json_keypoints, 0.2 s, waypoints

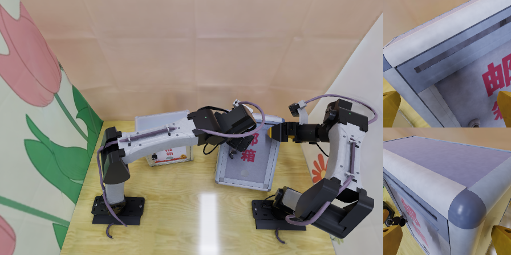R 222 -278 227, 39 66 -64, 35 -75 -56, 82. L 222 -121 235, 54 -37 -76, -60 -80 -4, 94. Camera -163 1 873, 53 3 -85, 3 -100 -2
{"right": {"points": [175.3, -357.1, 303.5, 204.6, -239.3, 255.8, 240.3, -315.8, 198.1]}, "left": {"points": [158.0, -77.0, 326.7, 188.0, -166.3, 233.0, 256.8, -75.6, 237.9]}}

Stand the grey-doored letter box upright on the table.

{"right": {"points": [159.3, -344.5, 335.7, 188.4, -221.9, 302.6, 239.5, -290.5, 248.3]}, "left": {"points": [113.8, -90.1, 332.8, 143.6, -187.4, 247.4, 221.9, -105.1, 257.0]}}
